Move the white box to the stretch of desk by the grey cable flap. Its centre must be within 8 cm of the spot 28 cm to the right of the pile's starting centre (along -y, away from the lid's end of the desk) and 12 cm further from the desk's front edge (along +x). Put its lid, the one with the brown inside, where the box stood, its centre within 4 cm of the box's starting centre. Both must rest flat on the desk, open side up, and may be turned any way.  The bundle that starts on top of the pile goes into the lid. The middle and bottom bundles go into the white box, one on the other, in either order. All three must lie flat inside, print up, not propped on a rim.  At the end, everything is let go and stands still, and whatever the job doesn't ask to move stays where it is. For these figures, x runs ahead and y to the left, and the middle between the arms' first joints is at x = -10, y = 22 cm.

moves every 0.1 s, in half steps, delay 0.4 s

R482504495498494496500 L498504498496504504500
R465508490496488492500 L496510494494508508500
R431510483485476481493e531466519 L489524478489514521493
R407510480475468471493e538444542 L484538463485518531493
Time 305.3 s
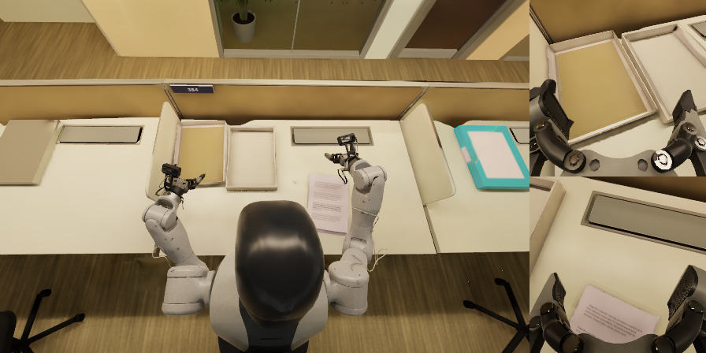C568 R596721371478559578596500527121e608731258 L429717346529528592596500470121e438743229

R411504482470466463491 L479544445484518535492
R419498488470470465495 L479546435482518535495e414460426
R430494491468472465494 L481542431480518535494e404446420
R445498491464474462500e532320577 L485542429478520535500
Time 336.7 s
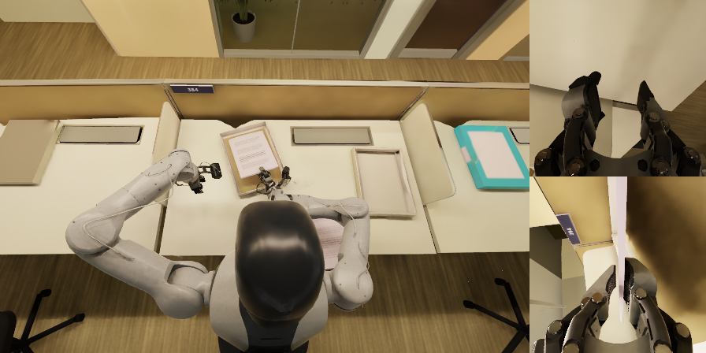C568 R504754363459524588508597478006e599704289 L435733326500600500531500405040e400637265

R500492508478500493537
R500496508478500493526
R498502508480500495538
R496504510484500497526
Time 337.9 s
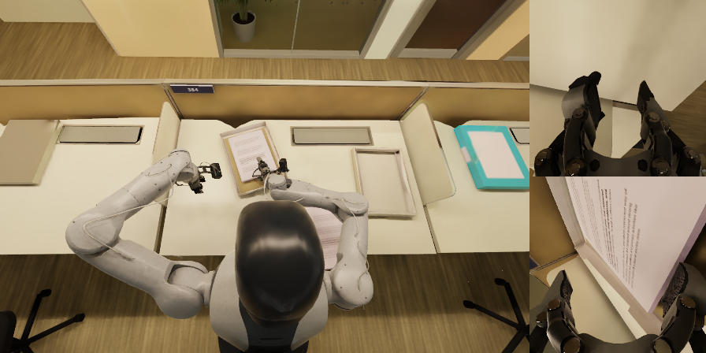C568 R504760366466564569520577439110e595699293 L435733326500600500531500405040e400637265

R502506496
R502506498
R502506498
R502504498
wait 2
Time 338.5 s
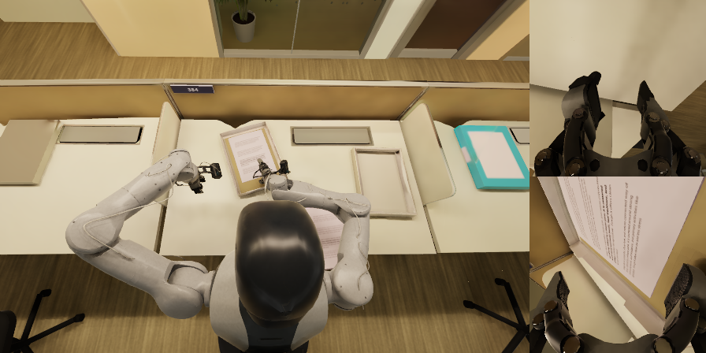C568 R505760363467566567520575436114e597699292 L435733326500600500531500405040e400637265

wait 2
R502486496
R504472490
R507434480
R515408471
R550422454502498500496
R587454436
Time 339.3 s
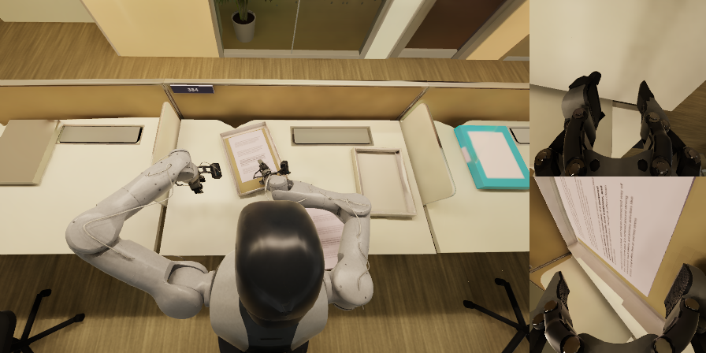C568 R505759362467567566520574436114e598699292 L435733326500600500531500405040e400637265

R613484427498494502492e620496414
R619496426496490504494e625494390
R625502428496490508493
R627504428496488508495
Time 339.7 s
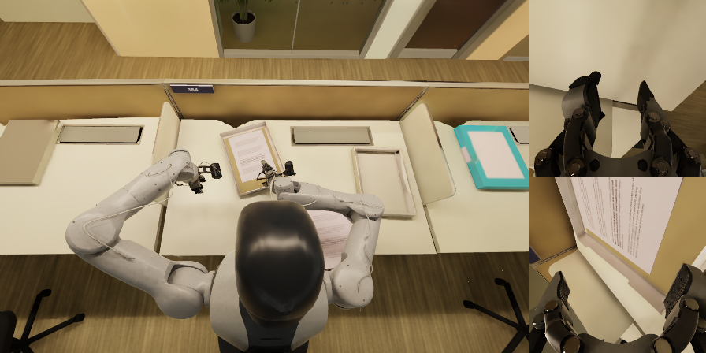C568 R512746353467567566521574436112e608694288 L435733326500600500531500405040e400637265

R633510426496490508493
R633510426498492510495
R633510426498496510493
R633510426498502510495
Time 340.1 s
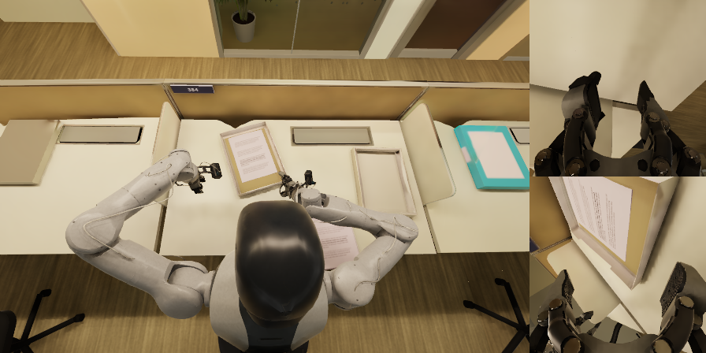C568 R533745338457567561524574437103e631690266 L435733326500600500531500405040e400637265

R631510424500506510494
R628510422502508508500
R624510418502512504494
R622510414500516502495e457420396
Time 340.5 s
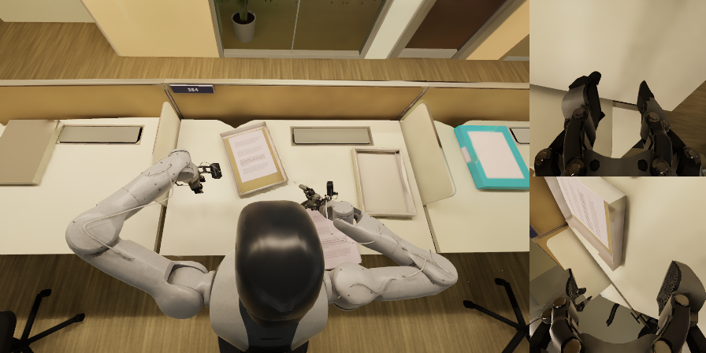C568 R557745322446563557523575438095e643681233 L435733326500600500531500405040e400637265

R610512405500518500493e448414410
R603514397500520494495
R587516388498522490494
R573516382495524488500
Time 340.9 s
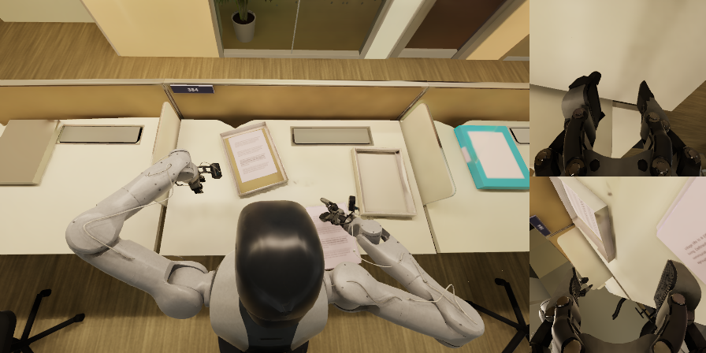C568 R580746306444557561515579440088e639669205 L435733326500600500531500405040e400637265

R548518376495524486494
R534522372493522482495
R518526373491520484494
R512530375493516488500
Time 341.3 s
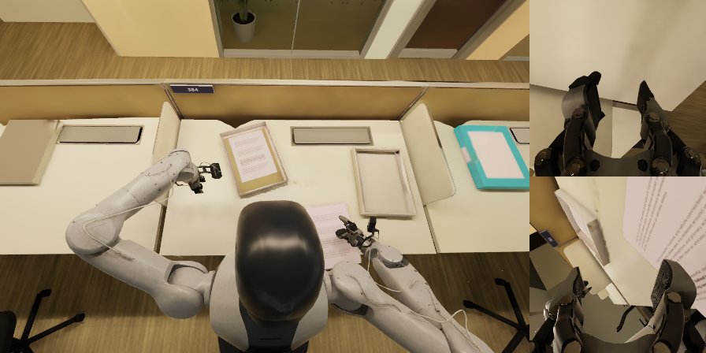C568 R599748286455558568510579439081e627654189 L435733326500600500531500405040e400637265

R510534375494512494500e465476490
R516538377494510498500e480490491
R510526423496506500500
R505510474
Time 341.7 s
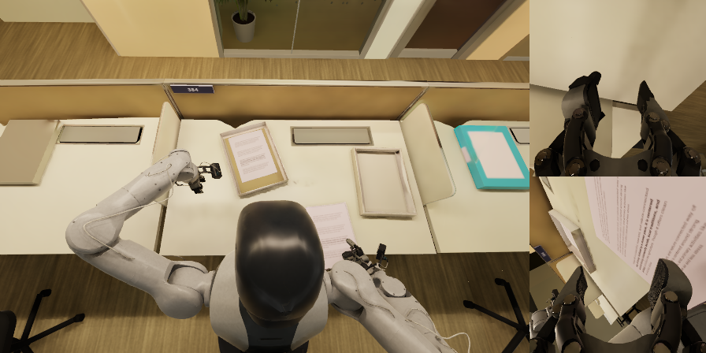C568 R604752261471564571511576436074e613643180 L435733326500600500531500405040e400637265

hold
hold
hold
R502510498506498500495
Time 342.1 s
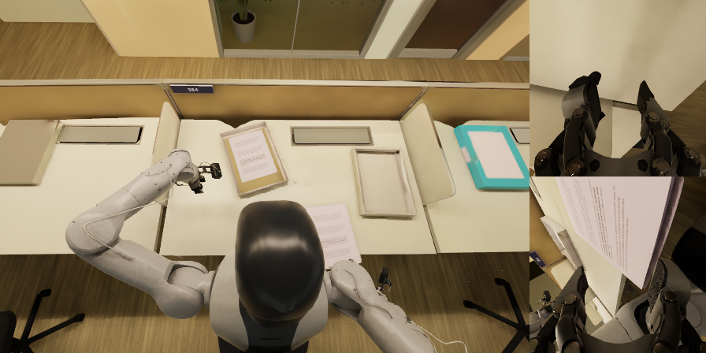C568 R606758242477566571508574433073e608640178 L435733326500600500531500405040e400637265

R502522496514498501495
R504548490528500505489
R503566486538500504491
R498562504540500506488
R493546528540500506492e472640457
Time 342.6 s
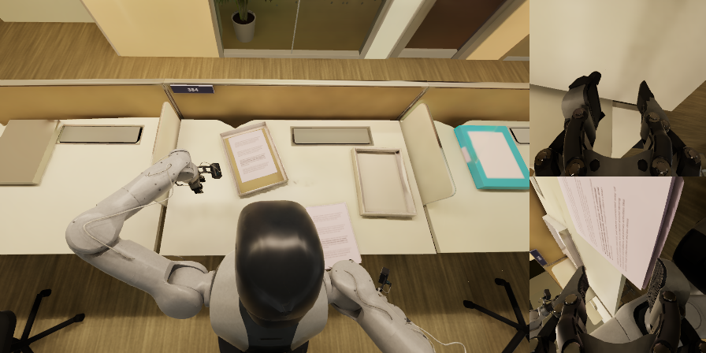C568 R607759242476564573509577436070e608644176 L435733326500600500531500405040e400637265

R488524549536500504490e456620462
R491508562534504504493
R492476542524502503476
R497454516514500501479e465502484
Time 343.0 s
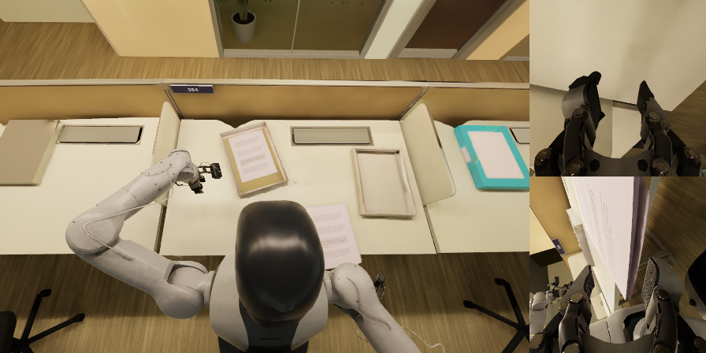C568 R606769241474542587506591458056e611666169 L435733326500600500531500405040e400637265

R498440506510500502472e455482478
R504436506512504501481
R502462504506502500478
R500490500500500498486e488496495
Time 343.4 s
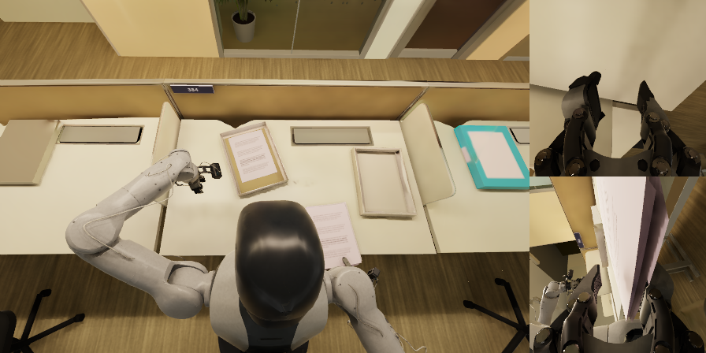C568 R604768249473523593503597477035e605681165 L435733326500600500531500405040e400637265

R500498500500500500488e490504494
R502498502502500500488
R502498502502500500488
R502498502
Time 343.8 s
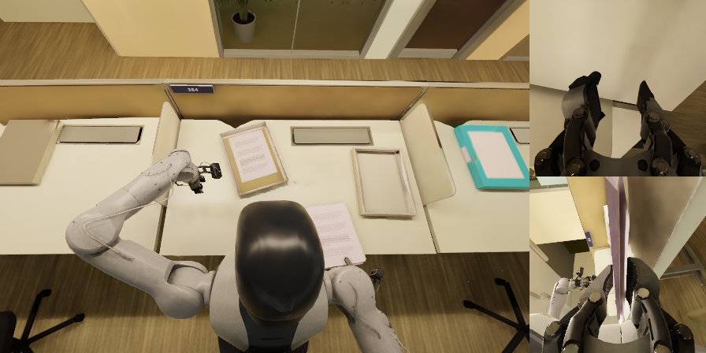C568 R604759250474518595502598482012e600677162 L435733326500600500531500405040e400637265

hold
hold
hold
hold
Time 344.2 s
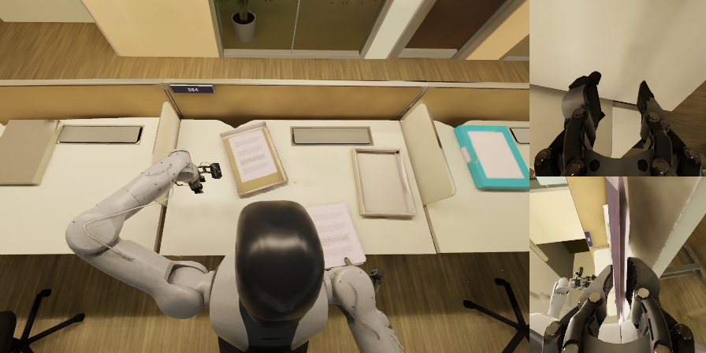C568 R604759250474518595502598482012e599677162 L435733326500600500531500405040e400637265

R498484508
R497468514
R506440536e467476488
R519420553500502500490e463472488
R563432571516508495490
R596462574524510495490
R612480581528512497490
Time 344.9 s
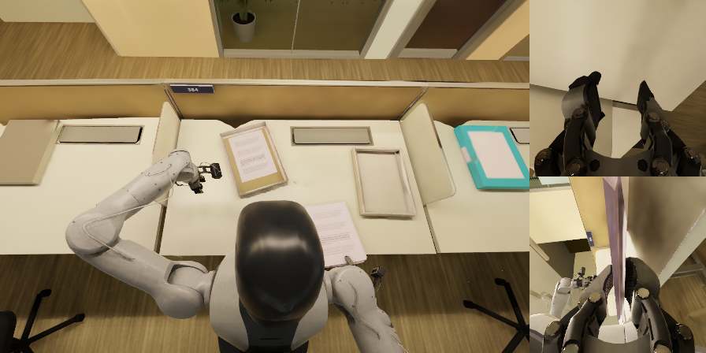C568 R604755252473518595502598482012e599676162 L435733326500600500531500405040e400637265

R610482583530512497490e531616529
R608488587520508499490e534606538
R614488589512510503490
R612492591496506502490
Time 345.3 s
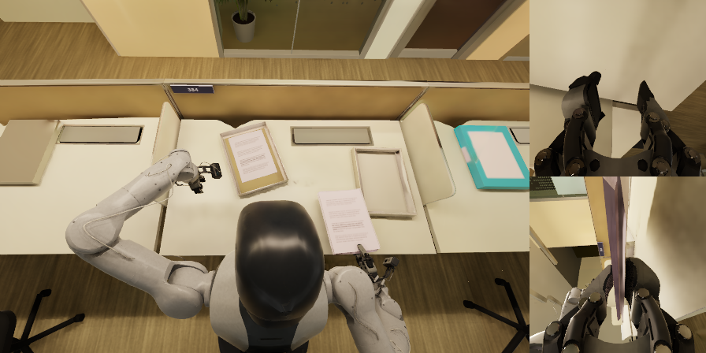C568 R619744266480508598502600492012e599680163 L435733326500600500531500405040e400637265

R608500589484502501490
R608498589482500499490
R610498589482500499490
R612494589490502498490
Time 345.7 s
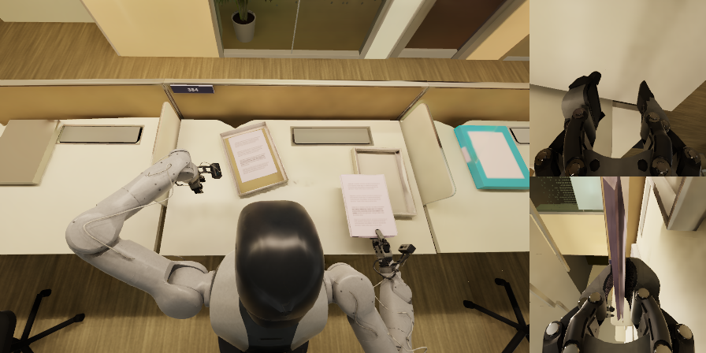C568 R641743282487499599501600502012e609697171 L435733326500600500531500405040e400637265

R612488589498504498490
R565492555
R519492523
hold
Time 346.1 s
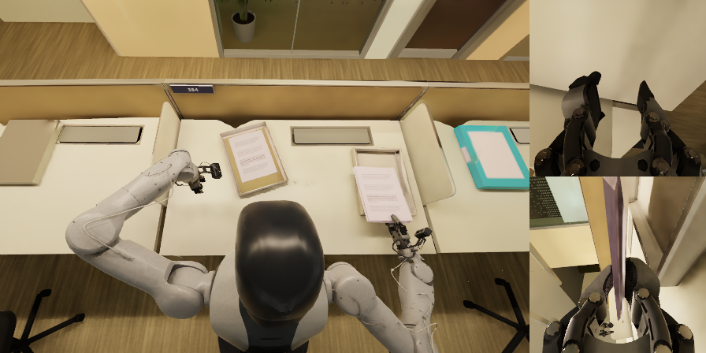C568 R664745299489512599499599488012e625698185 L435733326500600500531500405040e400637265

hold
hold
R500504508
R503508516498500500490
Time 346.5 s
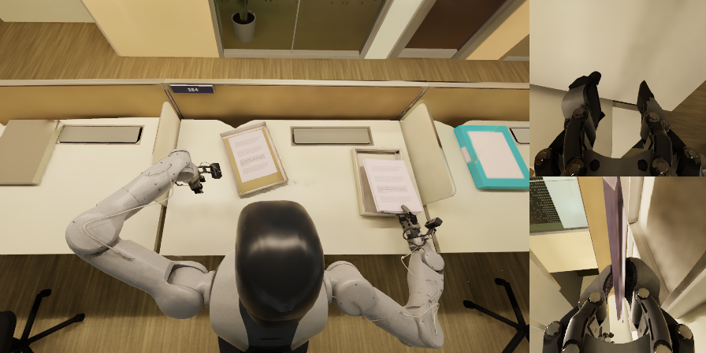C568 R675743308490512599500599488012e632699196 L435733326500600500531500405040e400637265

R506522540494498500490
R511534562490498500490
R509534570490496500490
R507528568492496500490
R505522558
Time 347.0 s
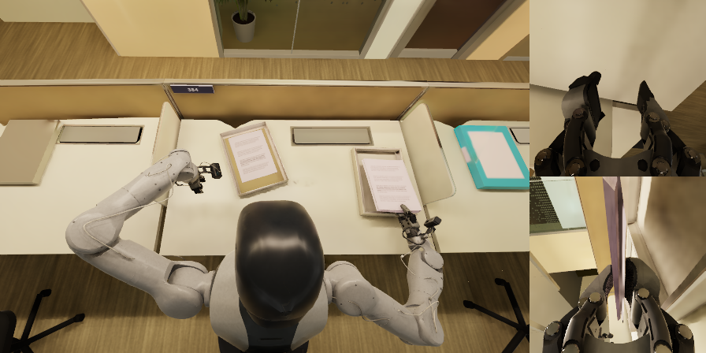C568 R676745310490514599500599486012e633700199 L435733326500600500531500405040e400637265

R502514550
R503504528498500498505
R502500510494500498500
R502502502484500501516
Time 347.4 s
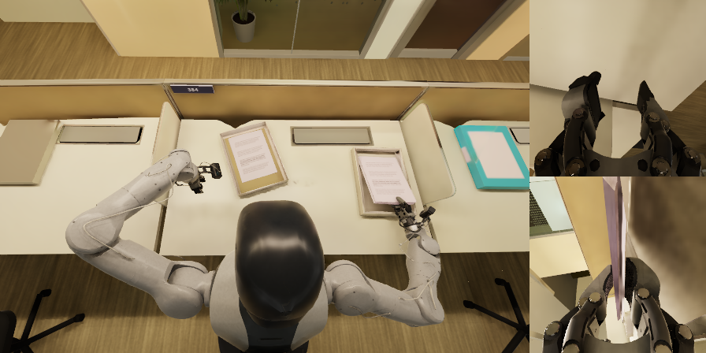C568 R677753322488520597499598479012e638700211 L435733326500600500531500405040e400637265

R500506500476500501516
R498504502474500499532
R498506500472500499523
R498512504468498500533
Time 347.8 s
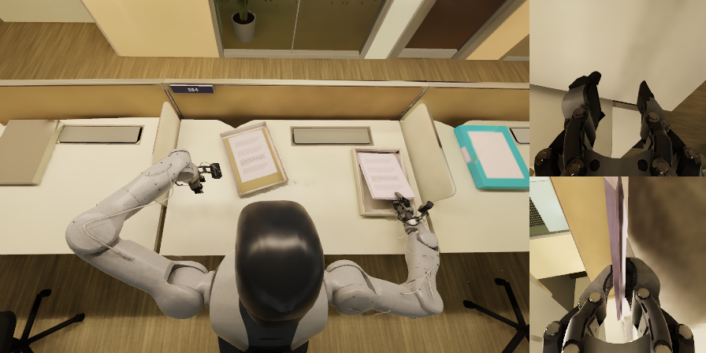C568 R678754327488524596499597476014e639700216 L435733326500600500531500405040e400637265

R500516508464498500522
R501518512462498500532
R499518514460498500522
R500526510460500498532
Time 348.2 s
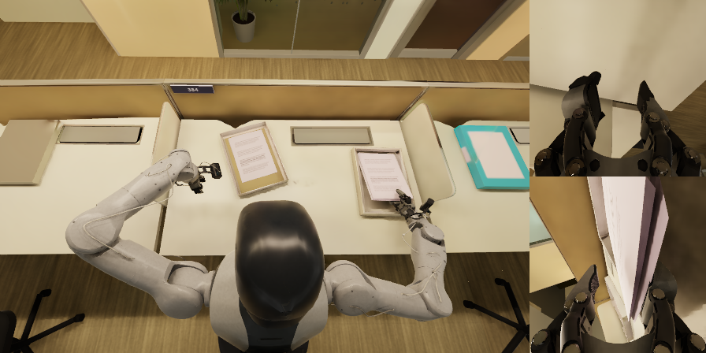C568 R678755328488542590498591458052e641693216 L435733326500600500531500405040e400637265

R502532508460500498521
R505526480470498499518
R508514454480496499508
R510508461490502500500
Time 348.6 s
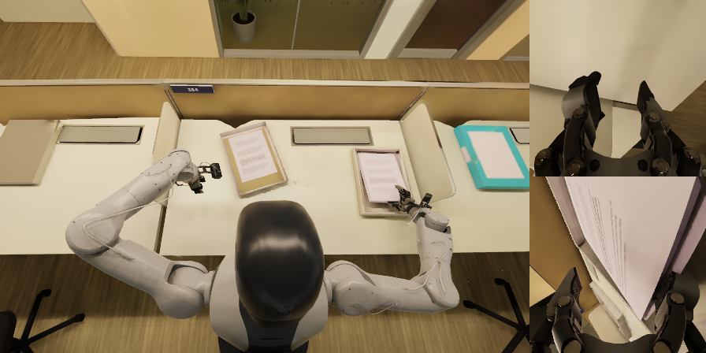C568 R678759330487565575497575434091e643687223 L435733326500600500531500405040e400637265

R505502488
R500502496
R502506494
R502506494
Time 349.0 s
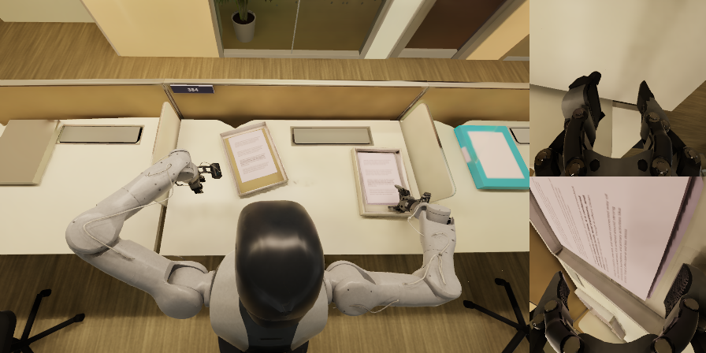C568 R679762326486578562498562422113e644684228 L435733326500600500531500405040e400637265

R504506494
R502506494
R502504496
R500504498
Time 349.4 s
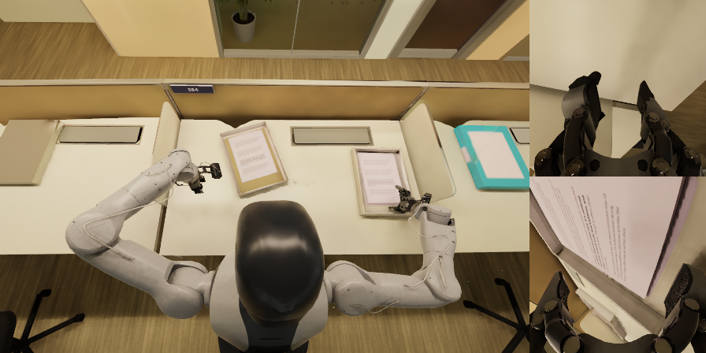C568 R679762326487578562497562422114e644684227 L435733326500600500531500405040e400637265

hold
hold
hold
hold
R500488496
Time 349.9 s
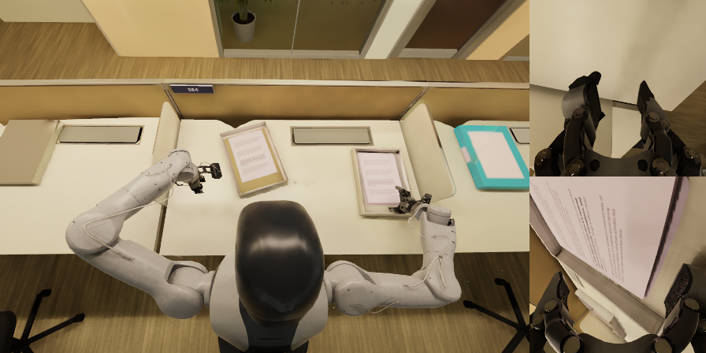C568 R679763325487578561497561421114e644685227 L435733326500600500531500405040e400637265

R500480492
R499446486
R499422476
R501408474506502502500
R501414470
R502420464
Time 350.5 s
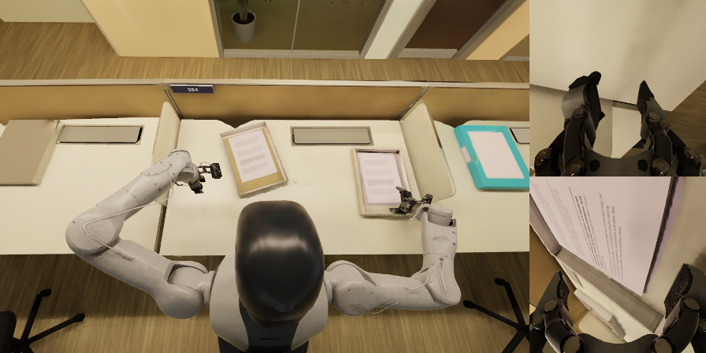C568 R679760323487579560498560420114e643686224 L435733326500600500531500405040e400637265

R502422462
R503454476
R502486492e500490490
Re502490496
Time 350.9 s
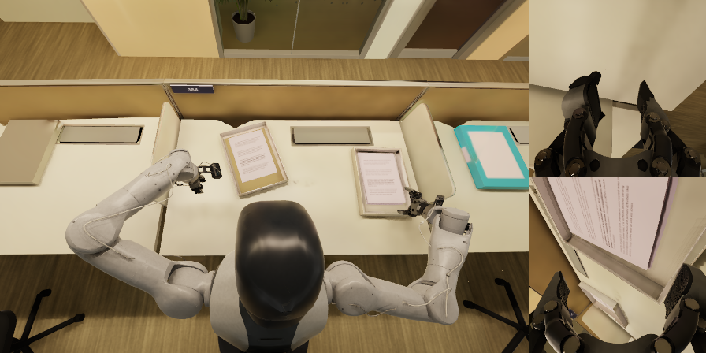C568 R679744317487579560497561420114e641690215 L435733326500600500531500405040e400637265

hold
hold
R500496502
hold
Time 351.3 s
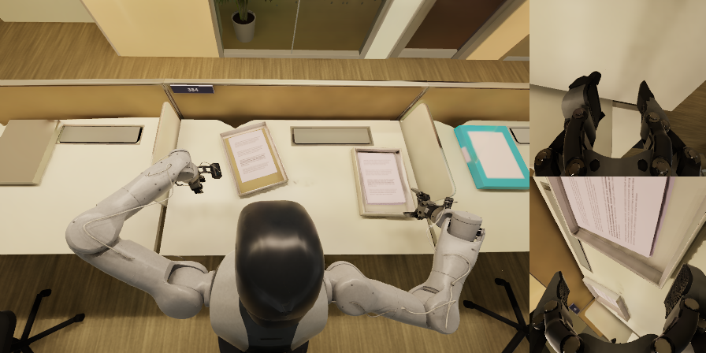C568 R679736313487578561497562421114e641689210 L435733326500600500531500405040e400637265

hold
hold
hold
hold
hold
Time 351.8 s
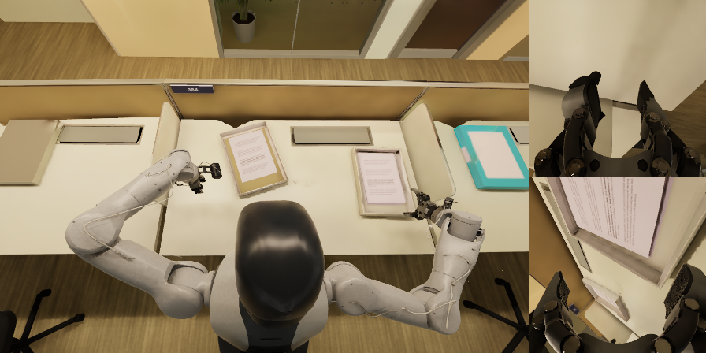C568 R679736313487578561497561421114e641689210 L435733326500600500531500405040e400637265

hold
hold
hold
hold
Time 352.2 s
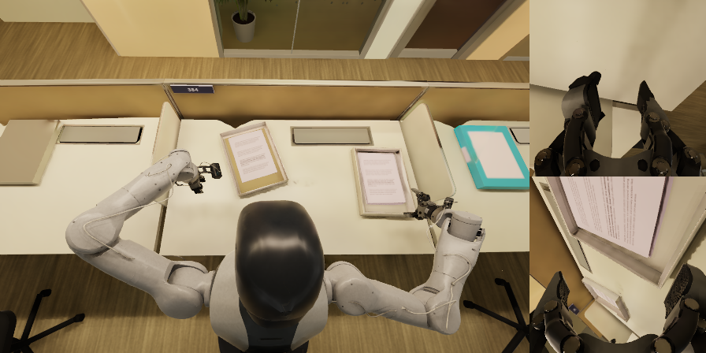C568 R679736313487578561497561421114e641689210 L435733326500600500531500405040e400637265

hold
hold
hold
hold
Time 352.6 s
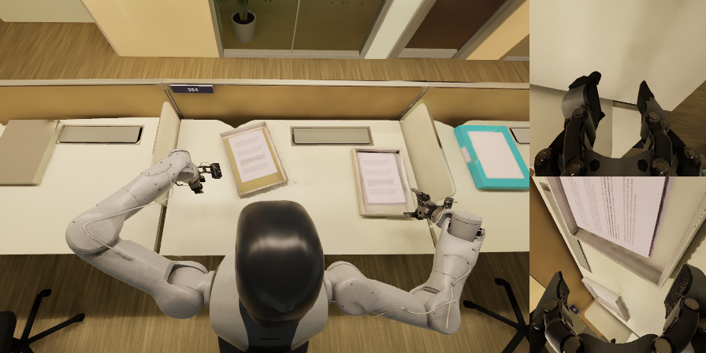C568 R679736313487578561497561421114e641689210 L435733326500600500531500405040e400637265

done
